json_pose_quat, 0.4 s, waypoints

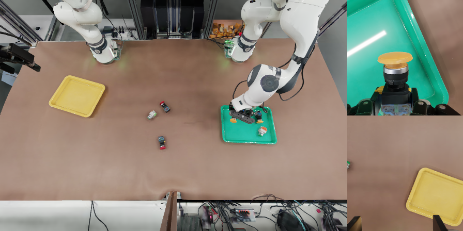R 517 -485 536, -9 3 -100, 7 -100 -3, 84. L 519 393 101, 0 2 -100, -46 -89 -2, 37. Camera 828 26 939, -34 -2 -94, 0 100 -2
{"right": {"position": [0.517, -0.485, 0.536], "rotation": [0.014, -0.998, -0.036, 0.044], "gripper": 0.084}, "left": {"position": [0.519, 0.393, 0.101], "rotation": [0.009, -0.971, 0.239, 0.001], "gripper": 0.037}}

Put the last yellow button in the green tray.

{"left": {"position": [0.501, 0.454, 0.102], "rotation": [0.001, -0.990, 0.142, 0.000], "gripper": 0.000}}
